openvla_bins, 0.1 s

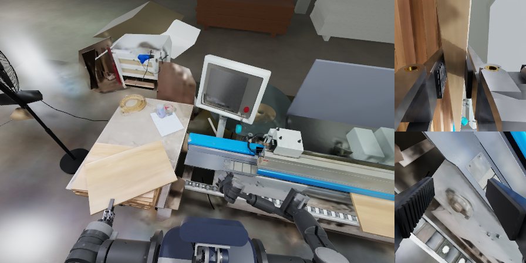R 176 296 1264, 5 -10 99, 77 -63 -10, 58. L -494 413 1111, -2 -77 64, 3 -64 -77, 15. Camera 1288, 2 -63 -78

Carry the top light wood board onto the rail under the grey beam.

123 124 131 135 128 123 204 128 128 128 128 128 128 0
